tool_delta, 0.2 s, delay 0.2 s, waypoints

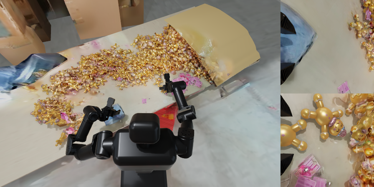R 231 1324 831, -9 87 49, 98 0 18, 72. L -227 1243 556, 24 82 52, 91 0 -42, 58. Camera 1346, -1 87 50, 100 1 0

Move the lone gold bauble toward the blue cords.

R499501505499502500459 L499501501501501500499
